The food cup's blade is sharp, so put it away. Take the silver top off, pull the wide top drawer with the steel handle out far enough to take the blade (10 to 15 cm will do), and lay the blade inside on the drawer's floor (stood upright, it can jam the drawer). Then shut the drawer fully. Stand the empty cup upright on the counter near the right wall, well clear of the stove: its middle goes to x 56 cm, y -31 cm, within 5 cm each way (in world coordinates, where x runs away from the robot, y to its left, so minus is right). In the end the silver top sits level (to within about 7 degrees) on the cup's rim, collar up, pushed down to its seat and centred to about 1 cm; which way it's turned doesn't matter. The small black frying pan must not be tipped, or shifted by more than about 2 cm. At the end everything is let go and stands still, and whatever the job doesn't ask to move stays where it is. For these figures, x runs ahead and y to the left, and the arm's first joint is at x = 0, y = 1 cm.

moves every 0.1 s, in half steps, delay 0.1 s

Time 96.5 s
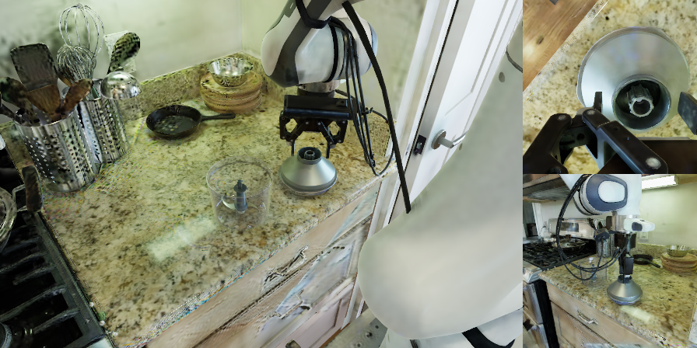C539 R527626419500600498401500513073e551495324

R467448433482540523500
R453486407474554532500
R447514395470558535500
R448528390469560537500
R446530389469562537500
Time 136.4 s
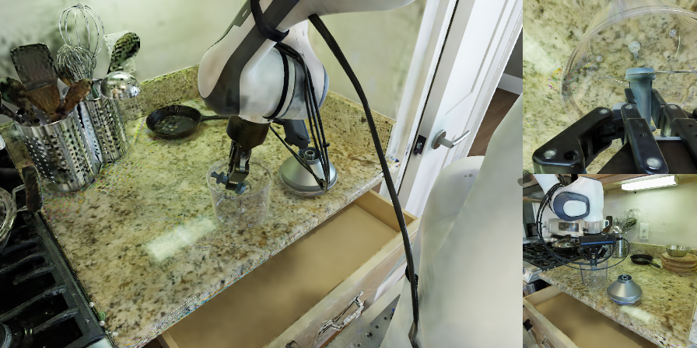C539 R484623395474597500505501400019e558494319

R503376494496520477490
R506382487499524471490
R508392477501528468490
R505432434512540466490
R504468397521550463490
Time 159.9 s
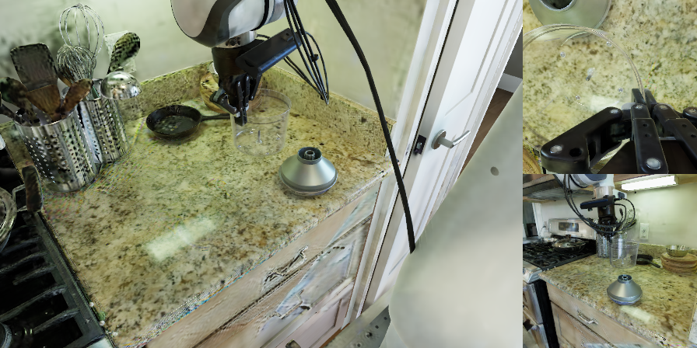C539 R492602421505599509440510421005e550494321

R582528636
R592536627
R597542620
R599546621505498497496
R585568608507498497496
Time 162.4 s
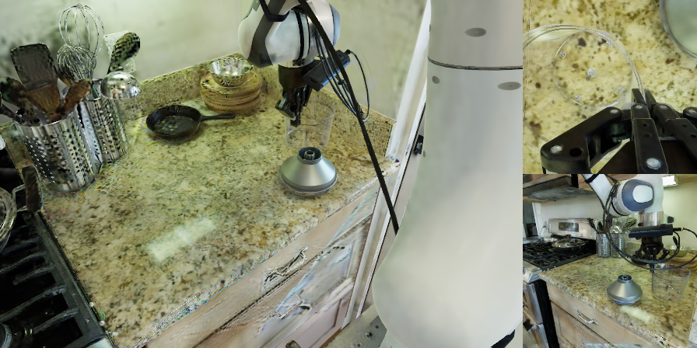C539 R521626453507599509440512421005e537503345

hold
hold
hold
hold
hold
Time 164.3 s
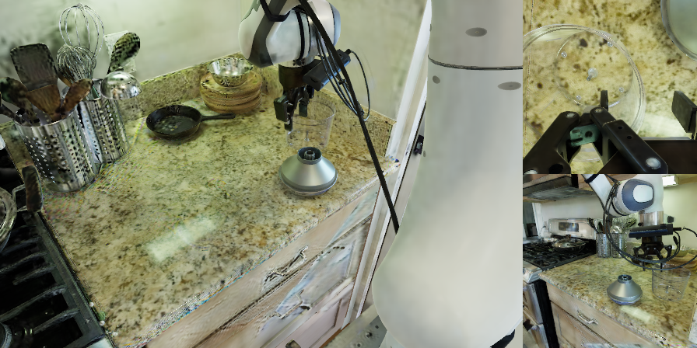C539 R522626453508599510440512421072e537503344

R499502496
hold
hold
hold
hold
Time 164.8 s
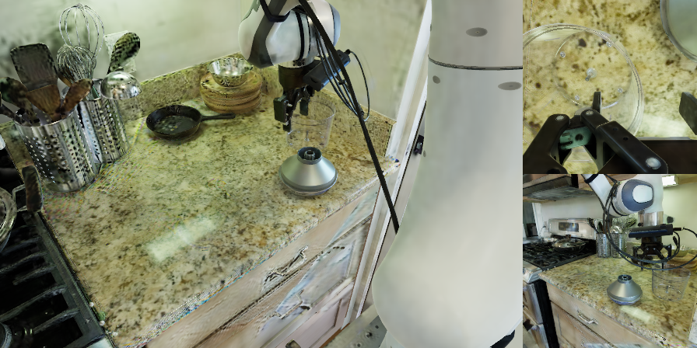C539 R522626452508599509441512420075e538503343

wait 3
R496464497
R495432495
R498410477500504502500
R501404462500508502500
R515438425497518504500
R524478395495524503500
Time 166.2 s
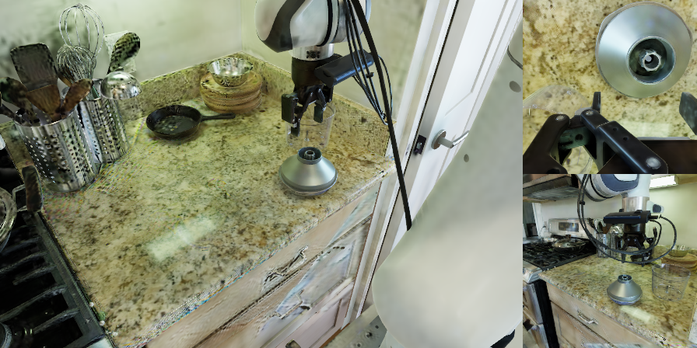C539 R527617424502600498426500433075e552495325

R521504449506516503500
R511498486508510501500
R507498505508506499500
R506502513509506497500
R507504515507506497500
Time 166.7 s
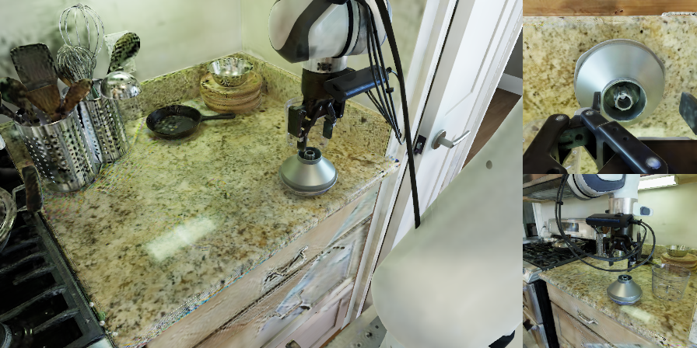C539 R528617416500600498422498437075e558494317

R506504511504504499500
R505502509
R503502507
R499502504
R498502502
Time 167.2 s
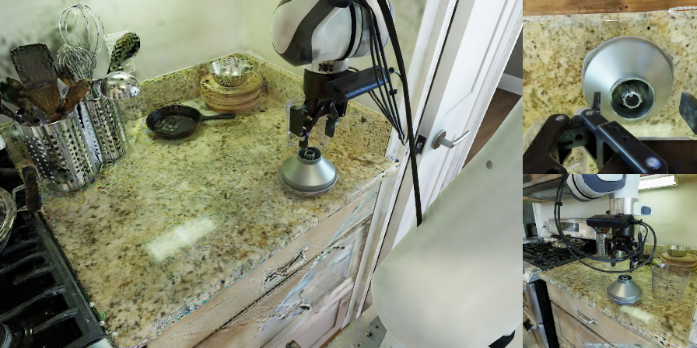C539 R530617418500600500421500438075e558494317

R496502501
R496502501
hold
hold
hold
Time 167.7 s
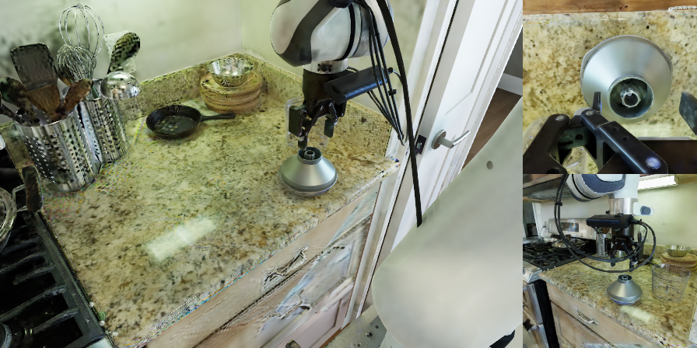C539 R529618417500600499421500438075e558494318

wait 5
R496524513
R490550523
R490568521
R491576515
R492556509
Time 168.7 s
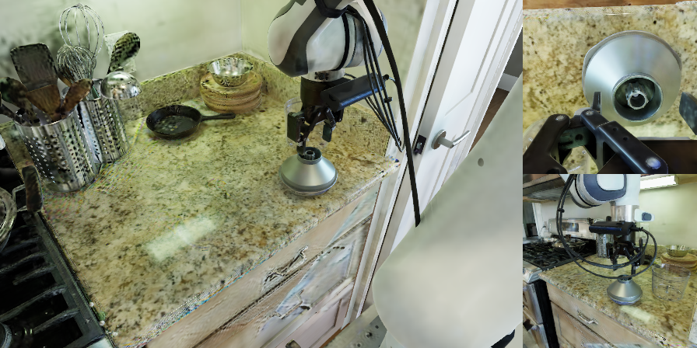C539 R529624420501600501421501439075e554494322

R495532505
R495512503
R494500501
R496496499
R496498497
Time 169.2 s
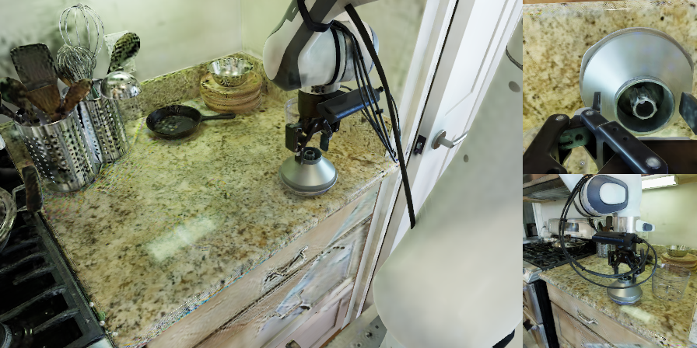C539 R528629421501600500421501438075e551495327

R499498496
R499500496
R499500496
R501500496
R501500496
R501500496
R501500496
R501500496
R501500496
R501500496
R501500496
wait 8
R500498498500500500460
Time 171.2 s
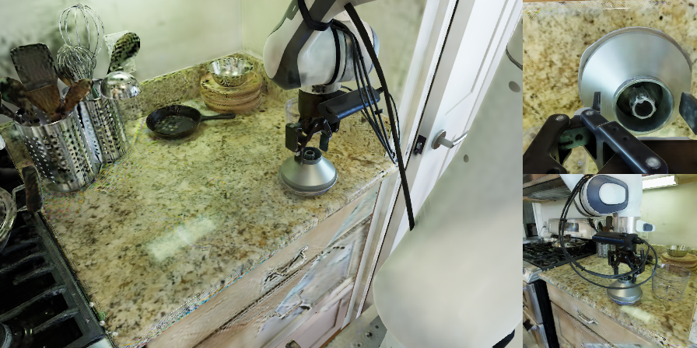C539 R528629421500600499421500438075e551495327

R500498498500500500460
R500498498500500500460
R500500500500500498460
R500500500500500498460
R500500500500500498460
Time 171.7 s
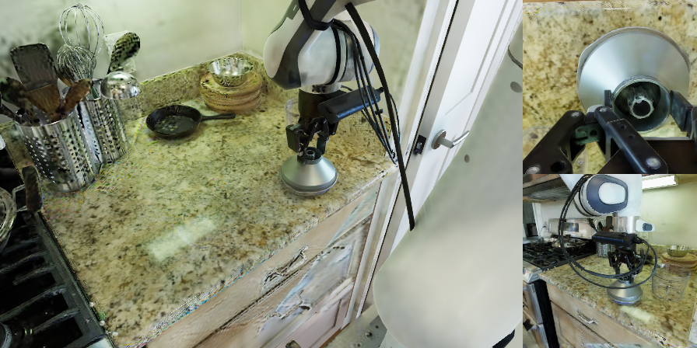C539 R528629420500600500421500438057e551495327

R500500500500500498460
hold
hold
hold
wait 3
R502462500
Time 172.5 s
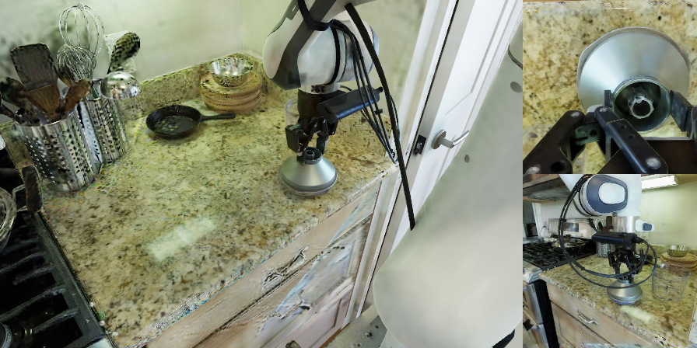C539 R528629420500600500422500438057e552495325

R502426500
R501390504
R500364510
R501350518504512503490
R502344523504522503490
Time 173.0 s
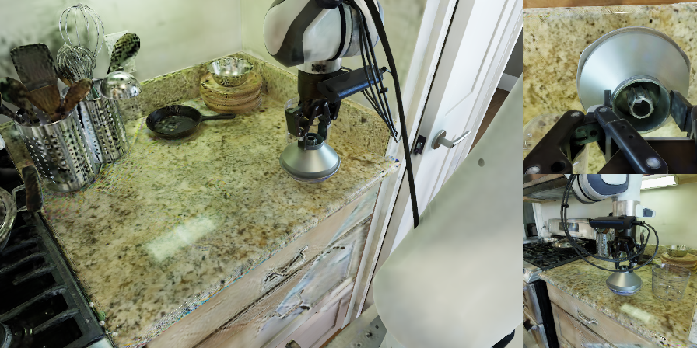C539 R528613420501600499421500439057e556494320

R505368556502530502490
R507392588502532500490
R509440623500530500490
R507480649498528500490
R502516667496526499490
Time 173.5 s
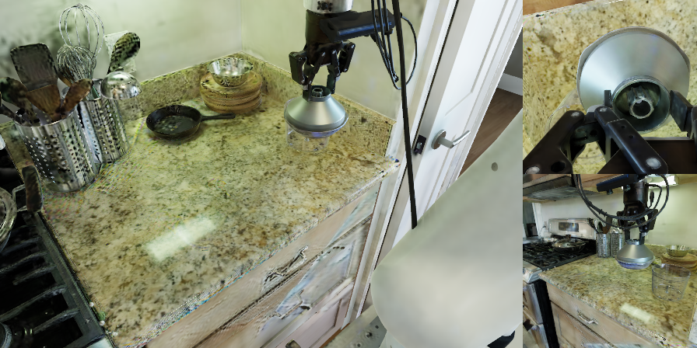C539 R530592432500600503411501455057e557494319

R500536677494524499490
R499548681494522499490
R499550682494520499490
R496538639496512499490
R492526596
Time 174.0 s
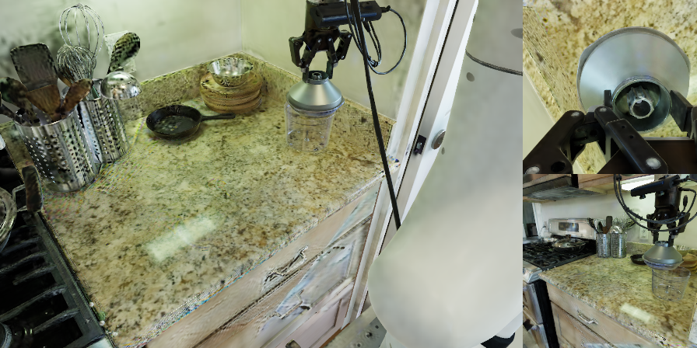C539 R533598458502600501405502469057e545499339

R489514555
R486502532497496506490
R488498520499496506490
R493498517
R498504514
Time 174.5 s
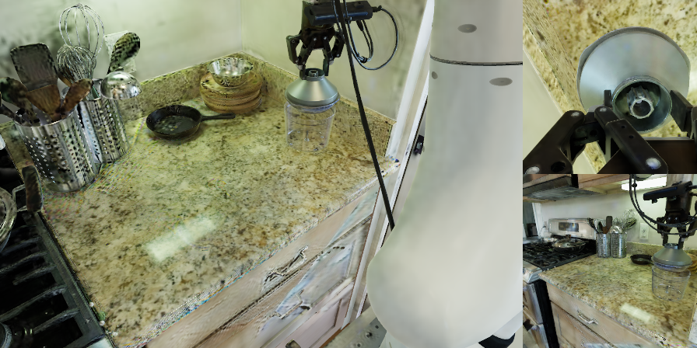C539 R532598464501600500405501470057e541504347

R499508508
R499508504
R500504500
hold
hold
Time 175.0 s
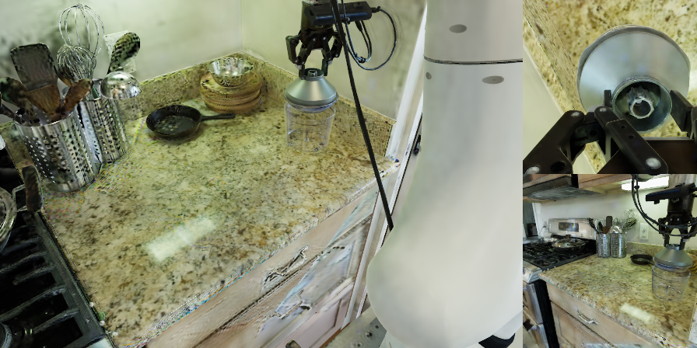C539 R531600465501600500405501469057e540505348

hold
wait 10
R499502496
R499504496
R499504496
R499502496
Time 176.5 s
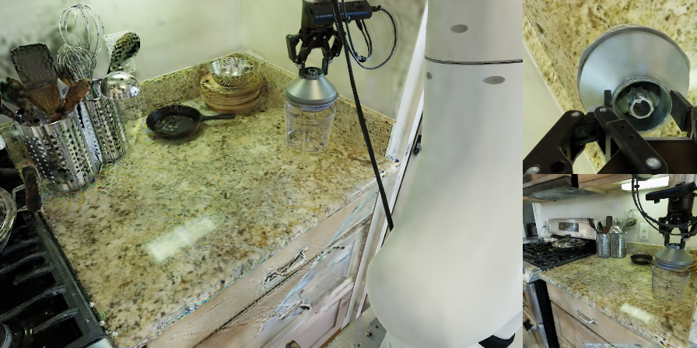C539 R531599465501600500405500469057e540505348

hold
hold
hold
hold
hold
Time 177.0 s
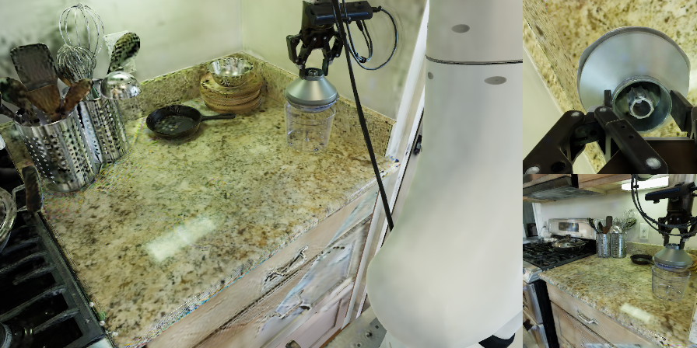C539 R531599464500600500405500468057e541504348

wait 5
R502508502
R502512498
R501518496
R501516496
R500516498
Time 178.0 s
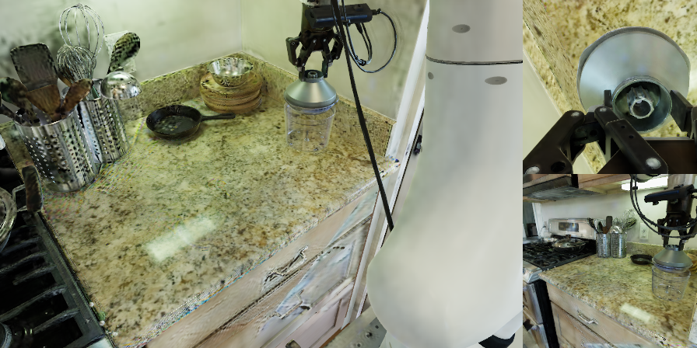C539 R531601464500600500405500469057e540504348

R500516498
R500518500
R500516500
R500516502
R500518502
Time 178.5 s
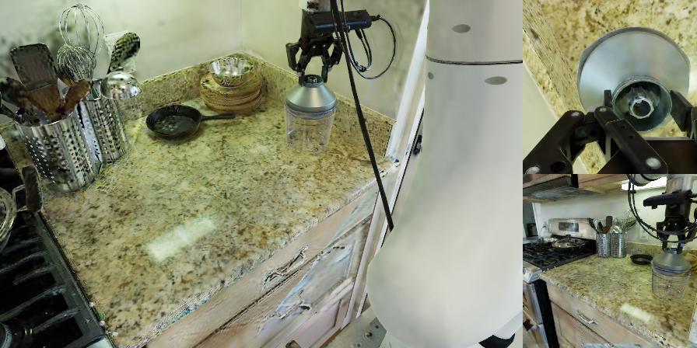C539 R531604463500600500405500469057e540504348

R499520504
R499518504
R501520506
R501522506
R501528506
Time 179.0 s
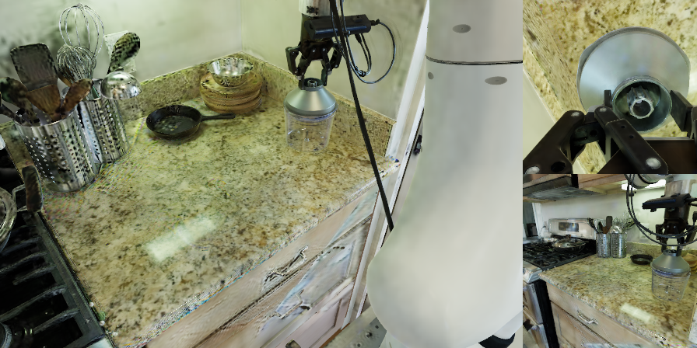C539 R531605463500600500405501469057e540505348

R501528506
R501528506
R501528506
R501528506
R501526504
R499512506
R500500500
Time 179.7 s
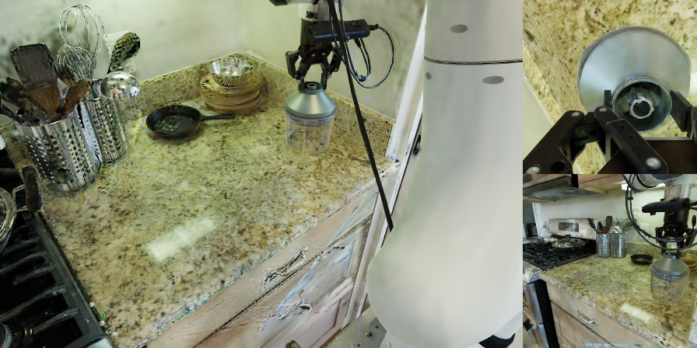C539 R531608463501600501405501469057e540505348

hold
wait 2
R500500500500500500522
R500500500500500500522
R500500500500500500522
R500498500500500500515
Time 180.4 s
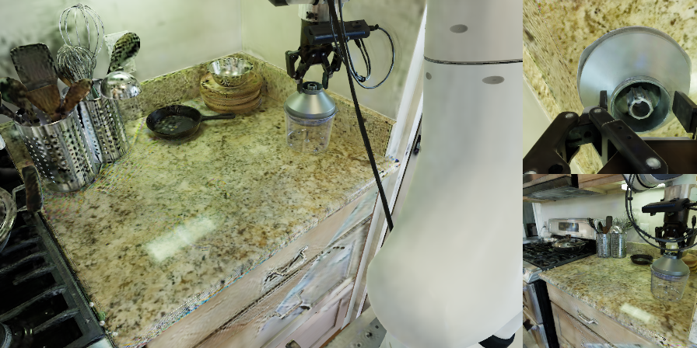C539 R531608463501600501405501469073e540505348

R500496502500500500506
R500494502
R500494502
R500494502
R500494502
R500494502
R500494502
hold
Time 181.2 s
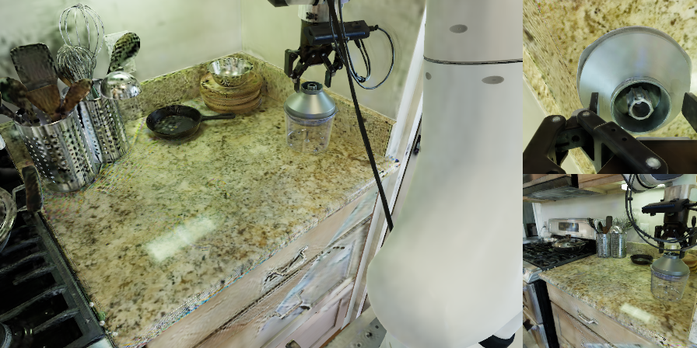C539 R531608463501600501405501469079e540505348

R500466498
R501436496
R502410474
R505396450
R510396419
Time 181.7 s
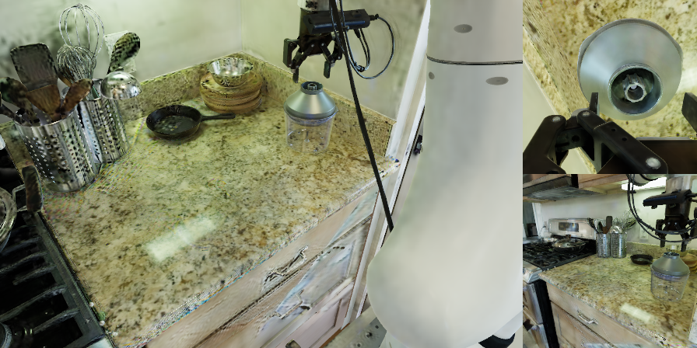C539 R530599464500600502405500468079e542503345

R510402396
R507436410
R506468430
R506494452
R508510467
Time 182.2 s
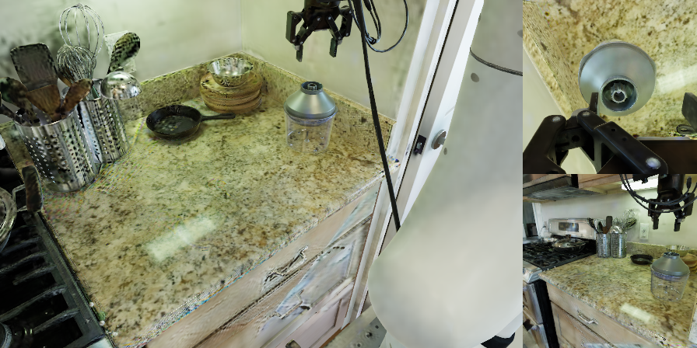C539 R531585454498600502405499469079e547498335

R506512475497500495500
R503506482
R502498490
R503492496
R502492498
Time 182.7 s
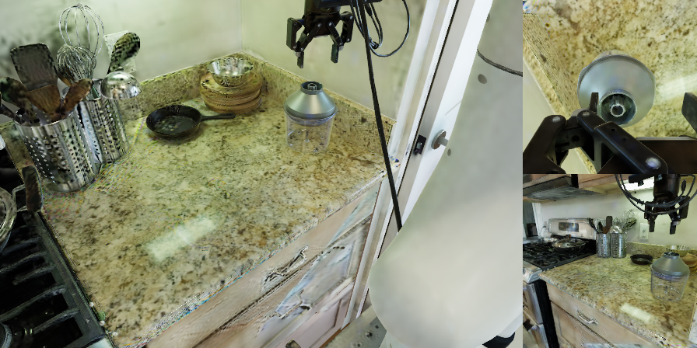C539 R531587451501600501405501468079e548497333

R502496500
hold
hold
R502502502
R501502504
R501502504
R501502504
R501502504
R499502504
R499502504
R499502504
R499502504
R499502504
R499502504
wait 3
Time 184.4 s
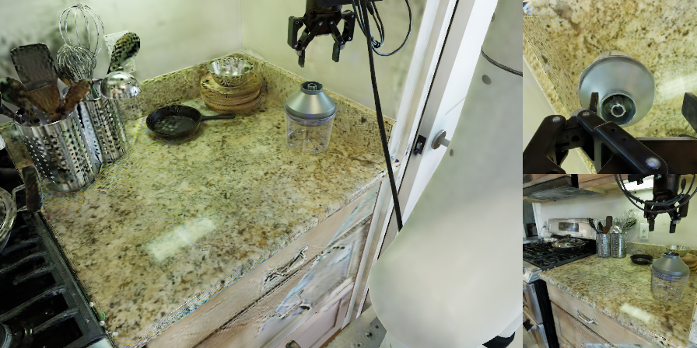C539 R532587450501600501405501469079e548497333

R499498504
R499498504
R499498504
R499498504
hold
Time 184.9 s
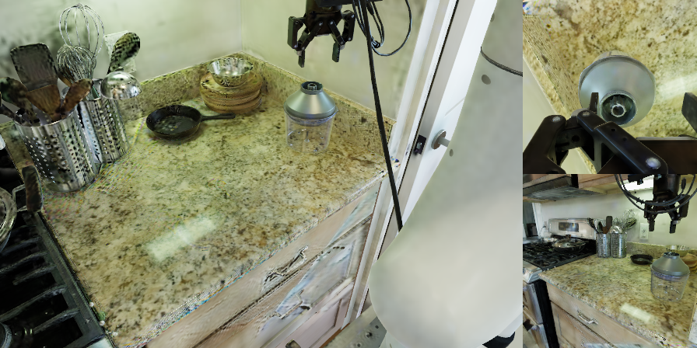C539 R532587450501600501405501469079e548497333

hold
hold
hold
hold
hold
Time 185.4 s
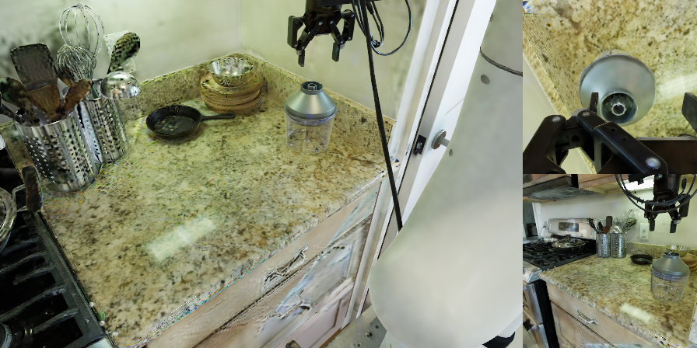C539 R532587451501600501405501469079e548497333

hold
hold
hold
hold
hold
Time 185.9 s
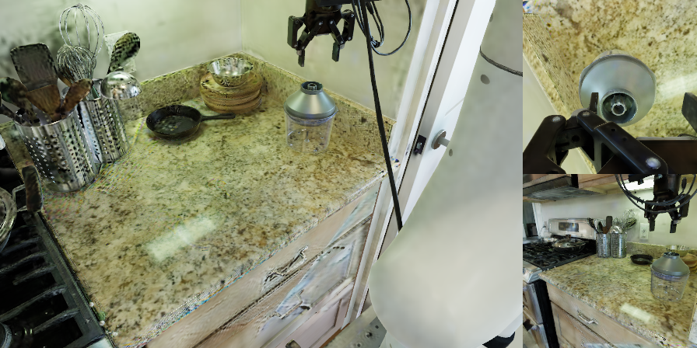C539 R532587451501600501405501469079e548497333

done
